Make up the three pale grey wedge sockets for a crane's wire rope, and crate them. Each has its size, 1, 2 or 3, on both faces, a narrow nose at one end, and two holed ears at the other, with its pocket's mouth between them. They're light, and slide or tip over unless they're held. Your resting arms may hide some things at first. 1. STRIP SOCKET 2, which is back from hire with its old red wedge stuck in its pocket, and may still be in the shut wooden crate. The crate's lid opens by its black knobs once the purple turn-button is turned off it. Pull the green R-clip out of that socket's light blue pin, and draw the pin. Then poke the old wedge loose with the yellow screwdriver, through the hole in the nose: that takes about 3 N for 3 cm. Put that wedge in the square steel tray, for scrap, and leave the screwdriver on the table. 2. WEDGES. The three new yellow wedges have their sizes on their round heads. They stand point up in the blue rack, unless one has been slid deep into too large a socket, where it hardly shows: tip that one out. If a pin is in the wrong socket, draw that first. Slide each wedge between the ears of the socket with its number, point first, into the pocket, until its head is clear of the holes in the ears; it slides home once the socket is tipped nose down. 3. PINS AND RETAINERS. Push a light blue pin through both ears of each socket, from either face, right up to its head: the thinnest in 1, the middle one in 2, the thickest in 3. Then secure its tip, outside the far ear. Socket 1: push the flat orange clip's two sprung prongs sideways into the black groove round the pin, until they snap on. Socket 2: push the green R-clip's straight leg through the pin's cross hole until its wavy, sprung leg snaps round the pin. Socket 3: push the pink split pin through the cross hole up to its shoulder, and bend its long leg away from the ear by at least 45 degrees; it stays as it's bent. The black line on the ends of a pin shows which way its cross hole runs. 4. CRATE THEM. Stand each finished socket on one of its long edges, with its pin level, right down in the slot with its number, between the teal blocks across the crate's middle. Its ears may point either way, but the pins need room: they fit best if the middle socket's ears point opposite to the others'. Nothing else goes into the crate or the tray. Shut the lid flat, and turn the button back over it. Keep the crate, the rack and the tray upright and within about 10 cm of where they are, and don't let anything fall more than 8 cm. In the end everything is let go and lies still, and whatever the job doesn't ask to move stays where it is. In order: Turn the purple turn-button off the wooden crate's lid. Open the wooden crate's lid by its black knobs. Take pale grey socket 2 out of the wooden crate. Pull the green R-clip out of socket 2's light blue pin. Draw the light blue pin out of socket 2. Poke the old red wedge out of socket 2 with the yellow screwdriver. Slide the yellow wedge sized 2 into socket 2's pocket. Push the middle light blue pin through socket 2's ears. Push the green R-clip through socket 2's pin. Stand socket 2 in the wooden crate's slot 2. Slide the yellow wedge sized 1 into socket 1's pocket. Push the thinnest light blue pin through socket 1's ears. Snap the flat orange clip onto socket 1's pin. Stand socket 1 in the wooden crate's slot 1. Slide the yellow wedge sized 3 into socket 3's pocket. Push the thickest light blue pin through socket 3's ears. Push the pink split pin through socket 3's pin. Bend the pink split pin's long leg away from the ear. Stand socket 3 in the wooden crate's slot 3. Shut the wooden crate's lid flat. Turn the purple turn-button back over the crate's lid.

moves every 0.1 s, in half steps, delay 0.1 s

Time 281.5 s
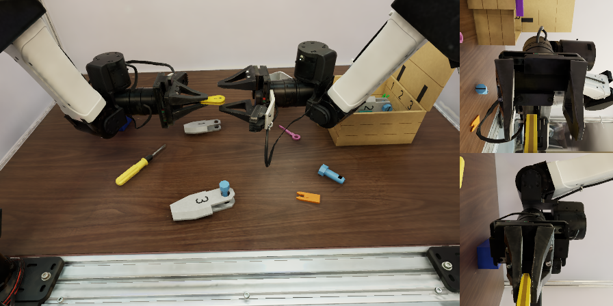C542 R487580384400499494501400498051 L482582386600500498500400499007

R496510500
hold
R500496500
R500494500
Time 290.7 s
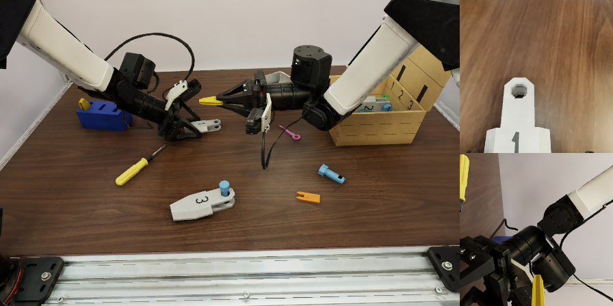C542 R486582385400500495500400500008 L474612403580558512516499401064

L503498512
L503496506
hold
hold
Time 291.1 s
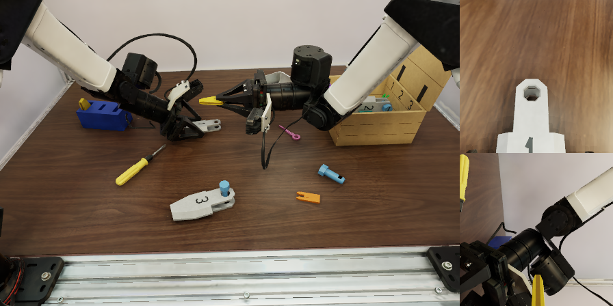C542 R486582385400500495500400500008 L475612405580559515518501402064

hold
hold
L498500498500500500460
L498500500500500500460
L498500500500500500460
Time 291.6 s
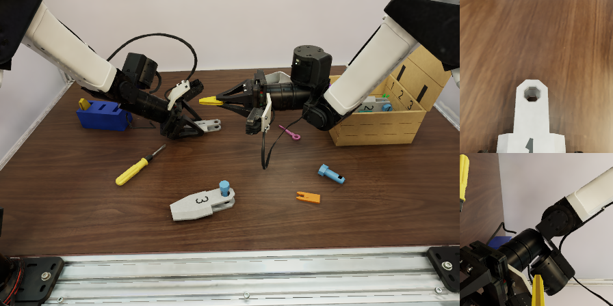C542 R486582385400500495500400500008 L475612405580559515518501402047

L498500500500500500460
L498500500500500500460
L498500500500500500460
R506496499492502497493 L498492500
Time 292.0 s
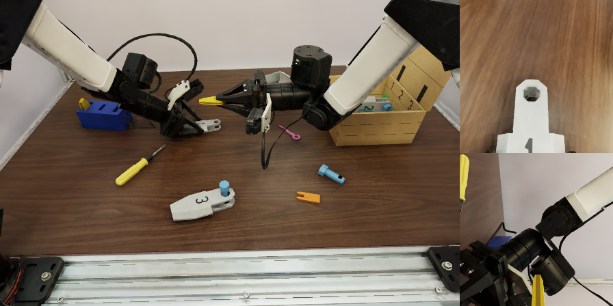C542 R486582385400500495500400500008 L475612405580559515518501402042

R512494499485504494493 L498482500
R528490499458508487493 L500460498
R546484496433512478493 L502438496
R564468496410520475493 L519418488501502492490
R574456497398524472493 L536400482504504483490
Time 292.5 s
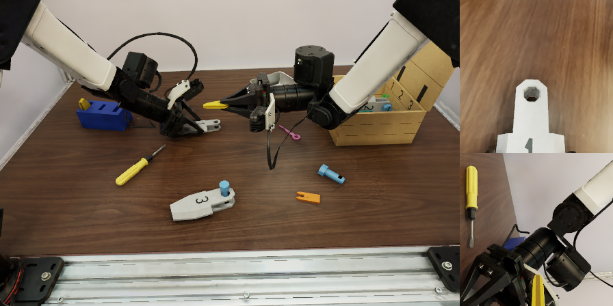C542 R489583384400506497494402519008 L475611405579560514518499402042

R580464494388530471493 L569398468509508471490
R581484490378532470493 L591410451509512461490
R585506488371534469493 L609424434510514450490
R585518486367536470493 L615434422508516447490
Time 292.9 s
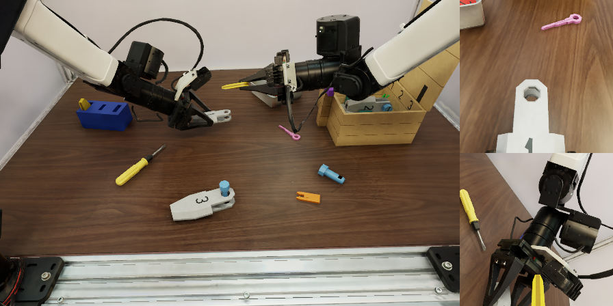C542 R500573384401515505491421561008 L484603400584552513516499401042

R586522482366538472493 L618434423509516442490
R588524477366540474493 L616436430511516442490
R587520473366542478493 L605452435507514445490
R587516473369544480493 L593460436506512449490
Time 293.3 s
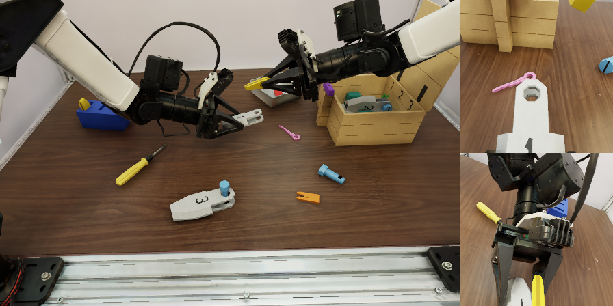C542 R511573384405530509499469595008 L502598388594532507508499400042

R585508472371546483493 L580458444506510453490
R583500472373546485493 L571456451507508459490
R579490472376548491493 L554452467510504465490
R577486473378548493493 L542448485510500469490
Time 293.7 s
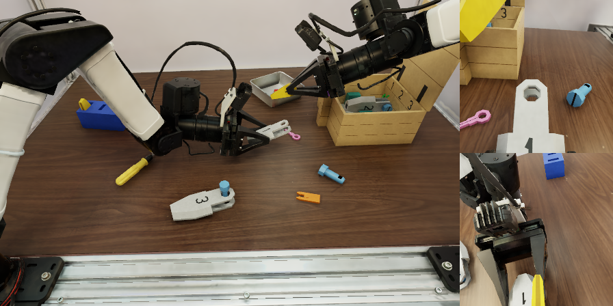C542 R524577384411544510523526594008 L515599377599516499500496400042

R577490467379550497493 L526446501511496474490
R574492465379550497493 L513452510510494481490
R570496463383552500493 L505462511508494485490
R566496466385550500493 L503468510507496489490
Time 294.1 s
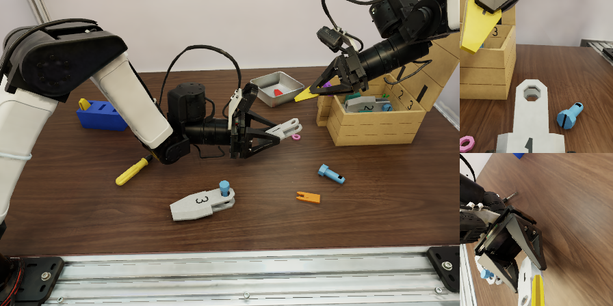C542 R536578383416553507547567557008 L519596375600509498498497400042

R547500468403542502493 L503472510507496489490
R529502472420534504493 L503476510507496491490
R497510474444520505493 L503478508507496491490
R477512477461512507493 L501486506505498495490
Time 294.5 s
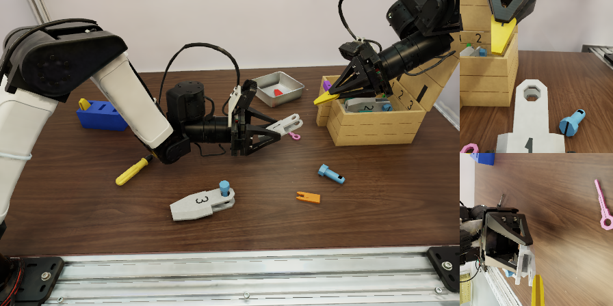C542 R545579383418557504557581513008 L519594376600506499499499400042

R467508480477504507493 L500494502
R461508480485500508493
R472510481489498505493
R484510484491498505493
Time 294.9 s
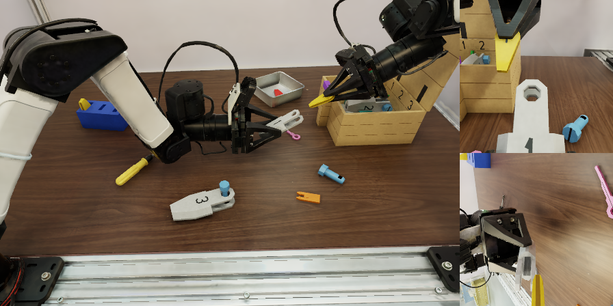C542 R542580382417556503556583502007 L519592376600504500500500400042

R490508485493498505493
R494508483495496505493
R494508481494496503493
R494508481494496503493
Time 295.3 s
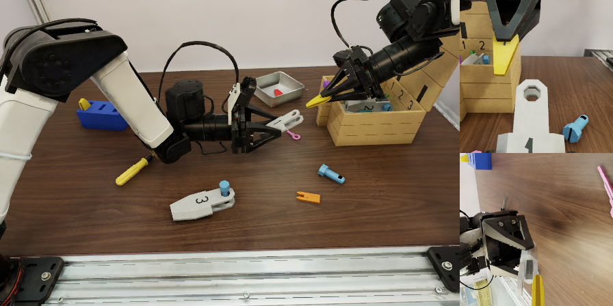C542 R541581382417556503556583501008 L519592376600504500500500400042

R494504483494496503493
R494500487497496504493
R495496493
R497498494
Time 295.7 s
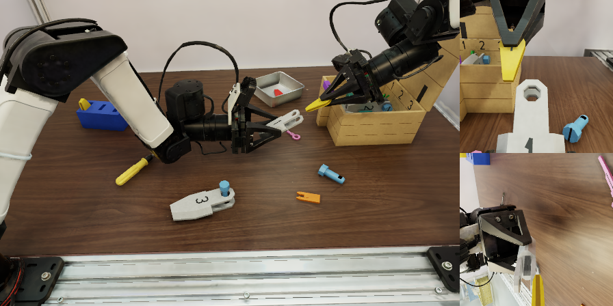C542 R540582380417555501555583500008 L519592376600504500500500400042

hold
hold
hold
hold
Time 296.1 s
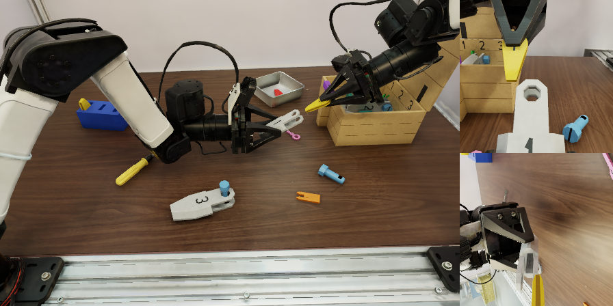C542 R540581380416554500554584500008 L519592376600504500500500400042

R500498498
R498496496
R493496493502496500493
R489494491
R491492493
R494492497
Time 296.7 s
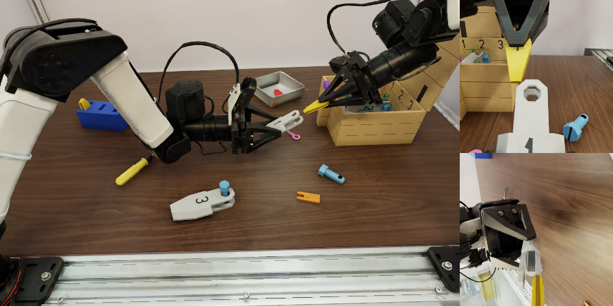C542 R539582379416554498554584500008 L519593376600504500500500400042

R498492500
R500492502
R500492502
R500492502
R500492502
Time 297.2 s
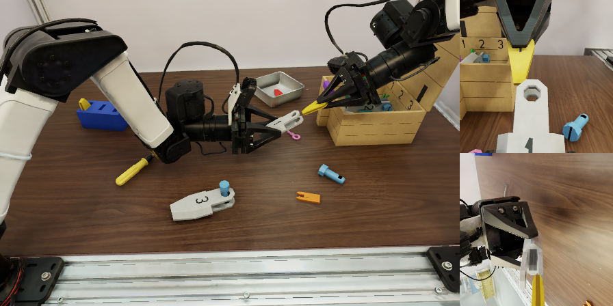C542 R538582378416554497554584500008 L519593376600504500500500400042

R500494502
R500494502
R502496502
hold
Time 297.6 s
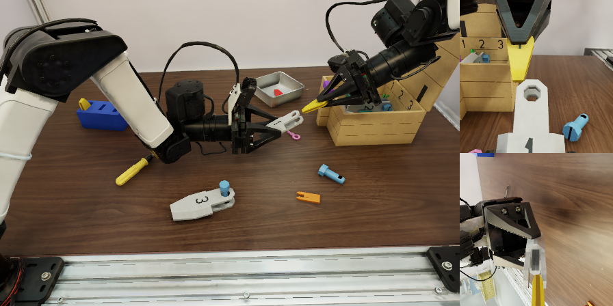C542 R538581378416554498554584501008 L519593376600504500500500400042

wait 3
L498496504
L497494506
L497494506
L498494504
L498494502
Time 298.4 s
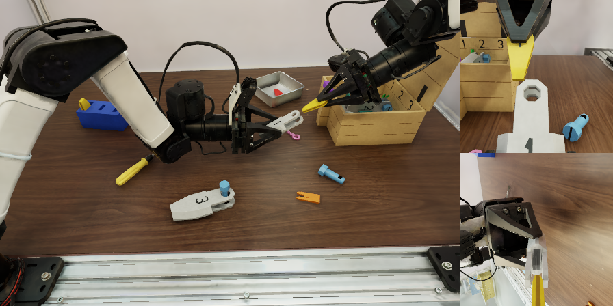C542 R538580378416554498554584501008 L519593376600504500500500400042

L500494502
L500494502
L500494502
L498494500
L498496500
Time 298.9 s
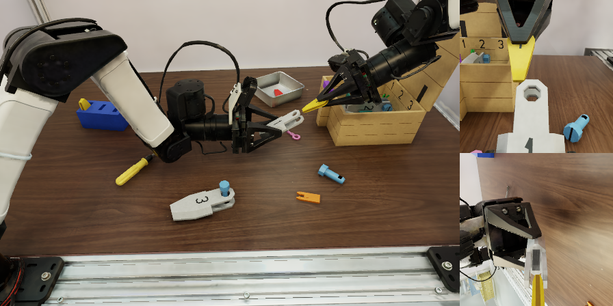C542 R538581378416554499554584501008 L520592376600504500500500400042

L498496500
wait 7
R498502496500498500493
R495502495
R491502491500494500493
R486502488500494500493
R484502488498494500493
R482502486498492500493
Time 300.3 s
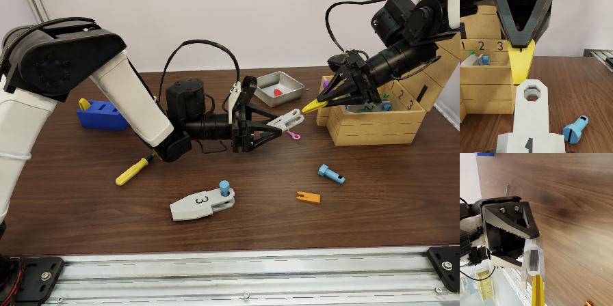C542 R538581378416554498554584502008 L520592376600504500500500400042

R482502486498492500493
R487500490
R489500493
R492500497
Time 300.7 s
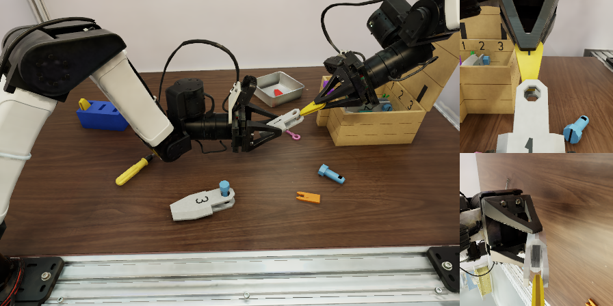C542 R536581376416555496555584504008 L520592376600504500500500400042

R492500499
R492500499
R492498499
R494498501
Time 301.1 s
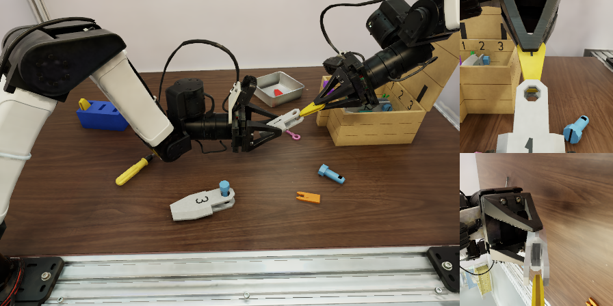C542 R536581376416555495555584504008 L520592376600504500500500400042

R496500502
R497498504
R497498504
R498496504
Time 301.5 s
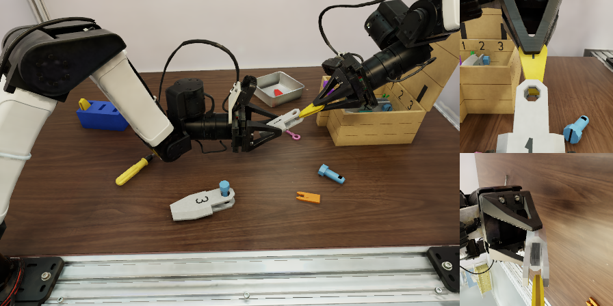C542 R535581375417555494555584504008 L520592376600504500500500400043

R498496502
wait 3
R492502501500508500493
R486506502498514498493
R480512500498514498493
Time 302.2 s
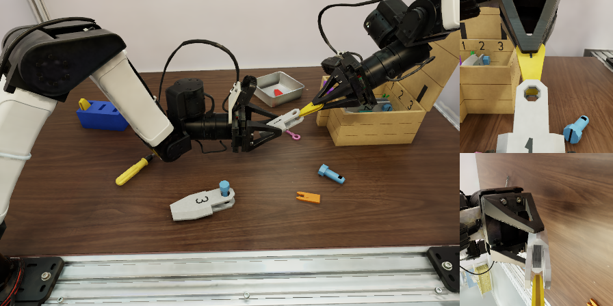C542 R535581376416555495555584503008 L520592377600504500500500400043

R483516496500514498493
R488512497502512498493
R494508501504510498493
R495506505504510498493
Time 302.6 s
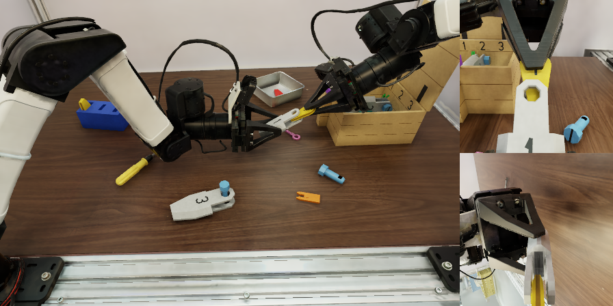C542 R531583375416555495555584500008 L519592377600504500500500400043

R495508505504508498493
R490510501504508498493
R494508501504506500493
R496506500504506500493
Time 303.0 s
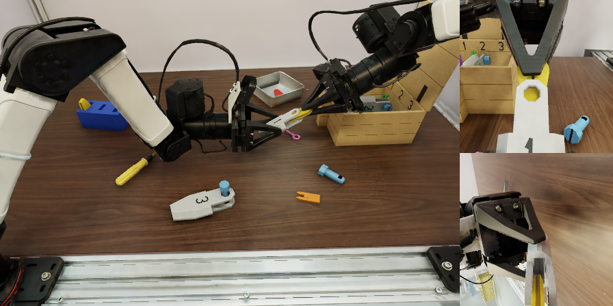C542 R530584375417556497556583499008 L519592377600504500500501400043

R500504502504506500493
R502502502504506500493
hold
hold
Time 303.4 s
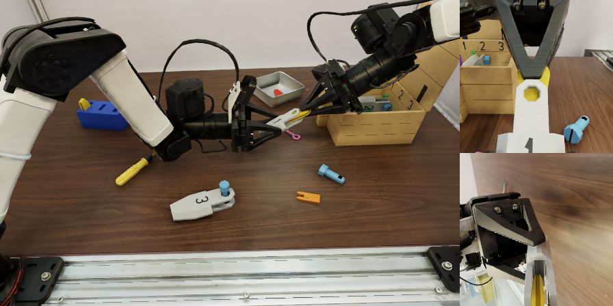C542 R529584375417556497556583499008 L519592377600504500500501400043

hold
hold
R504498502
hold
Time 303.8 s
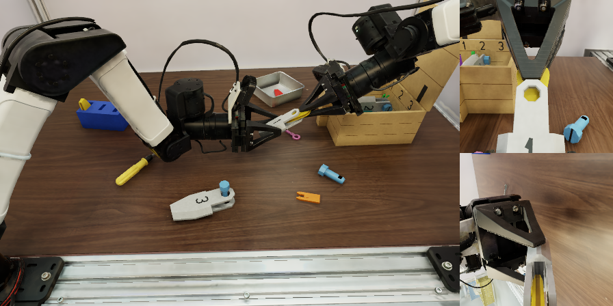C542 R529584375417555499555583499008 L519592377600504500500500400043

hold
hold
hold
R500502498498498500516
R500502498498498500516
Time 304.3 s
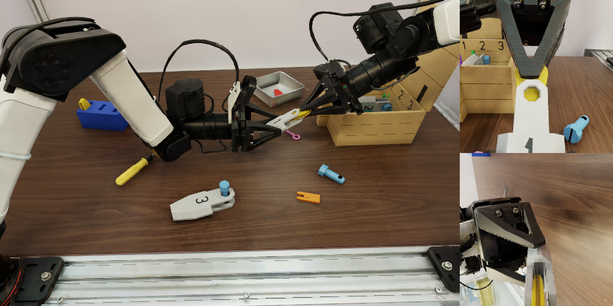C542 R529584376417556500556583500008 L519592377600504500500500400043

R500502498498498500514
hold
hold
hold
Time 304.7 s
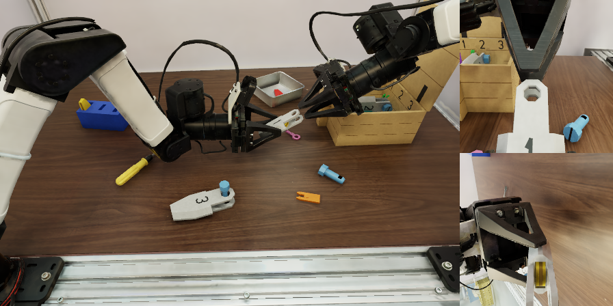C542 R529584376417556500556583500022 L519592377600505500500500400043

R506500499 L500498500500498498490
R510496501 L500500502
R526486499
R540472497 L500498504
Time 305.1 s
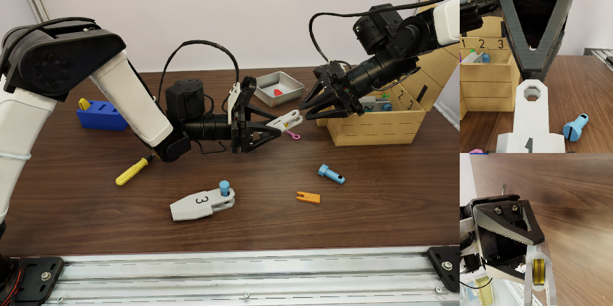C542 R530585375417556499556583499022 L519592376600505500500500400043

R539450493514492502513 L500496502
R531424488529486507513
R488412469560470511509
R454414455582456514500
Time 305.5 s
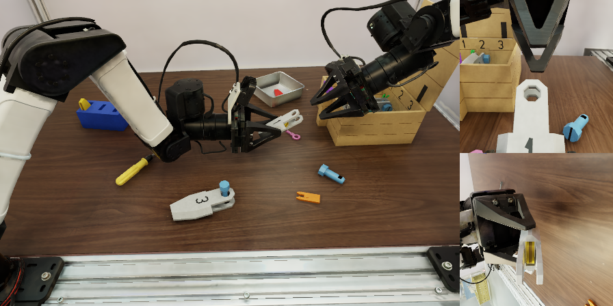C542 R536581374418557500557582504034 L519592377600504500500500400043

R422446439600446514500
R407484431610442513500
R406520437612446511500
R407530451617452514500 L500504500
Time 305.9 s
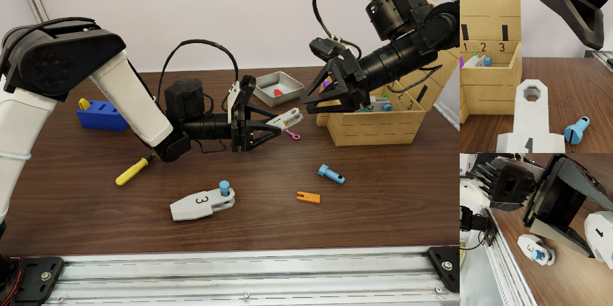C542 R525574360414551498542574552035 L519591377600503500500501400043

R411532466613458519500 L500504500
R416528474609462521500 L500504500
R424532487597468522500
R431542492587474520500 L500504500
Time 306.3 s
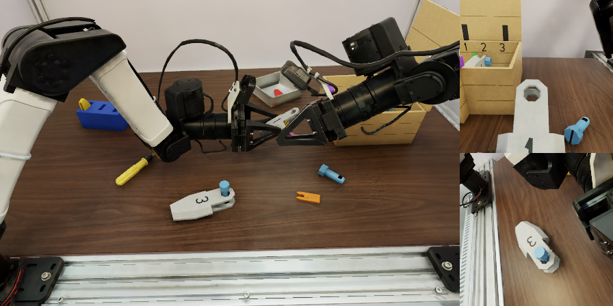C542 R513582348412547496519544588035 L519591377600503500500500400043

R441552493575478517500 L500504500
R447552492566480516500
R457538497554486516500 L500504500
R466528502544490515500 L500504500
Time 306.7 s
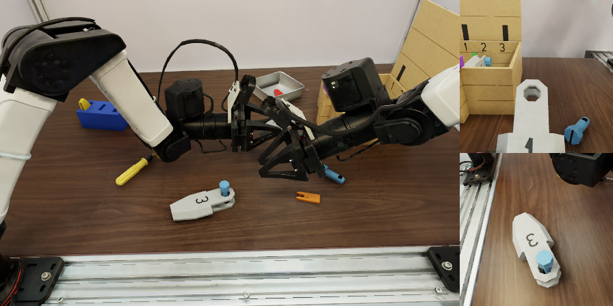C542 R505594343411545495503517598035 L519591377600503501500500400043

R477508509532496514500
R481496512524500511500
R488490514517502510500
R491492511513502507500
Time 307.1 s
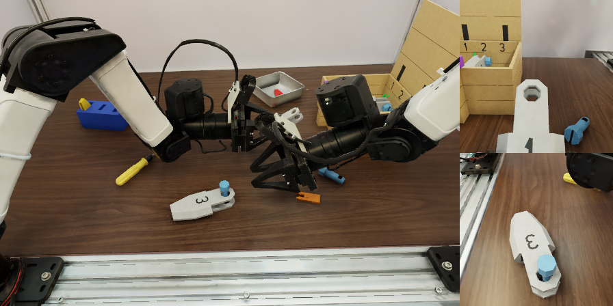C542 R503597342410542496499505600035 L519591377600503501500500400043

R495496509509502505500
R495500509506504503500
R497502506506504503500
R498504504
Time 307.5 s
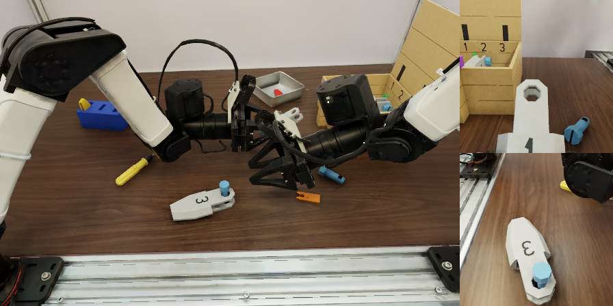C542 R502596343409540498499501600035 L519591377600503501500500400043

hold
hold
hold
hold
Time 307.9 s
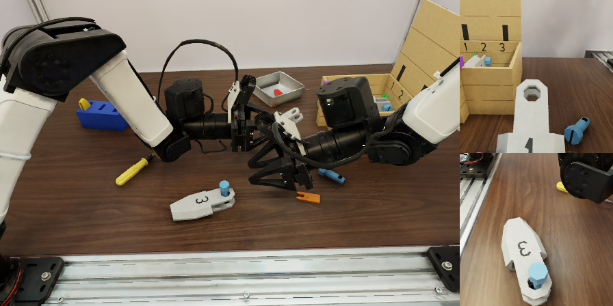C542 R502596344408540500500500600035 L519591377600503500500500400043

hold
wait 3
R496504500498494498500
R492508503498490498500
R478516501498476498500
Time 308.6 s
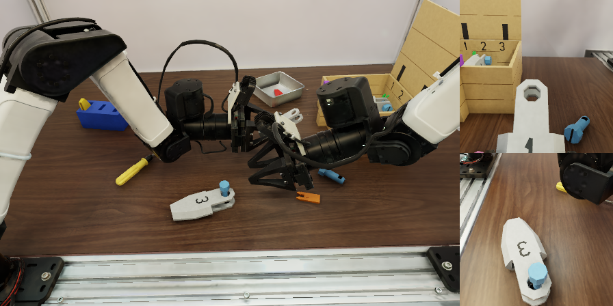C542 R502597344408540500499500600035 L519592377600504500500500400043

R464516504498462500500
R449510508500458504500
R449508510500460504500
R456508499500468504500
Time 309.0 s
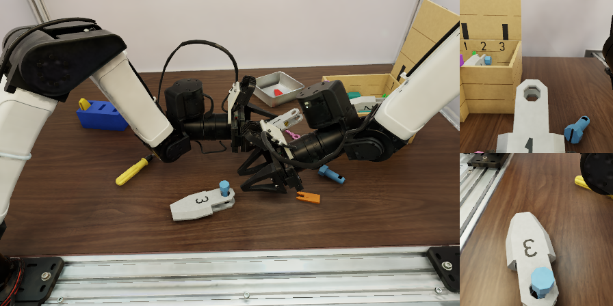C542 R496602344410542487485500599035 L519592377600504500500500400043

R463508492498476502500
R469506492498484502500
R471504493498490502500
R473498493498492502500
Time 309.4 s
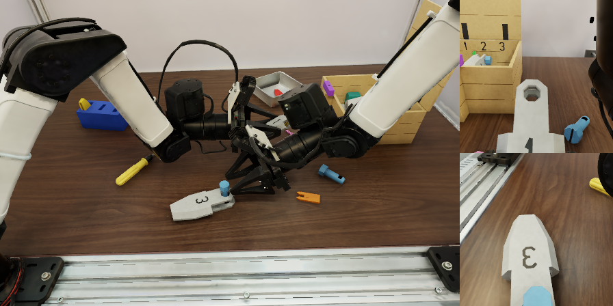C542 R492605344412542479477500597035 L519592377600504500500500400043

R477492493498494504500
R480484500498496504500
R484482504499498506500
R485480506499498506500
